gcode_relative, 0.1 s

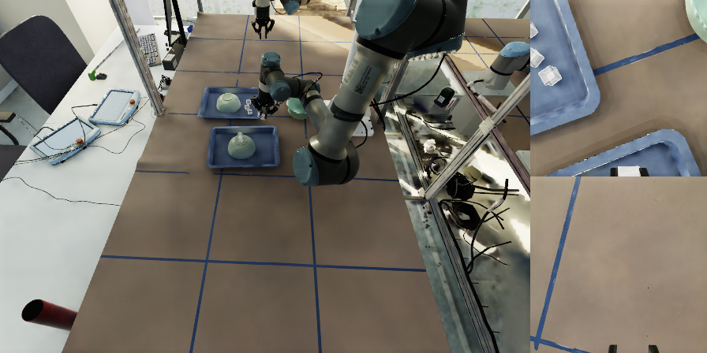R 449 -506 177, 0 0 -100, -97 -25 0, 30. L 423 115 112, 10 -10 -99, -94 33 -13, 21. Camera 382 1126 999, 2 -59 -81, -100 -3 0

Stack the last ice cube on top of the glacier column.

T1 G91 G1 X0.0 Y0.0 Z0.0 A0.0 B0.0 C0.0 S29.8
T2 G91 G1 X14.8 Y18.1 Z8.0 A-0.3 B1.1 C0.6 S0.0
